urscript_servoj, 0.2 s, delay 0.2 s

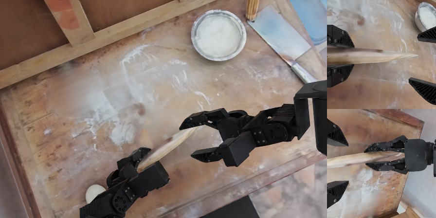R joints -25 -72 73 -122 -7 8 16, 300 -105 155, 24 67 -70, 94 3 35, 65. L joints 14 19 -35 -114 -45 31 -45, 299 -5 77, 33 -52 -79, -94 -20 -27, 32. Camera 188 5 1090, 21 -9 -97, -39 -92 0
servoj([-0.4428, -1.2599, 1.2689, -2.1222, -0.1220, 0.1358, 0.2725]) # right
rq_move(101) # right
servoj([0.2402, 0.3399, -0.6095, -1.9973, -0.7840, 0.5478, -0.7918]) # left
rq_move(178) # left

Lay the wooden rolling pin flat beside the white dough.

servoj([-0.3966, -1.4415, 1.2548, -2.2120, -0.2294, 0.0273, 0.1505]) # right
rq_move(102) # right
servoj([0.3081, 0.3202, -0.5655, -2.0312, -0.6719, 0.6857, -0.7397]) # left
rq_move(255) # left
